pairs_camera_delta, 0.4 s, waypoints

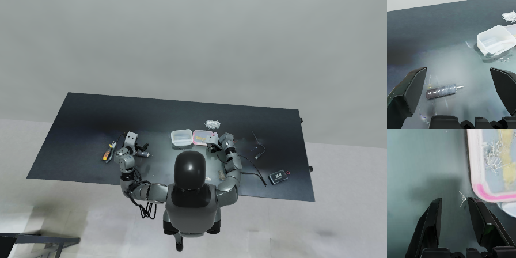R 116 123 1285, -42 41 81, 21 -83 52, 32. L -283 69 1110, 31 -35 88, 93 32 -20, 82. Camera 1197, 2 -49 -87

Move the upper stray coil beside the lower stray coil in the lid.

R: position x=+0 y=+3 z=+8 rotation rx=+0.2 ry=+0.1 rz=-0.2 grip=+1 | L: position x=+0 y=+0 z=+0 grip=+1
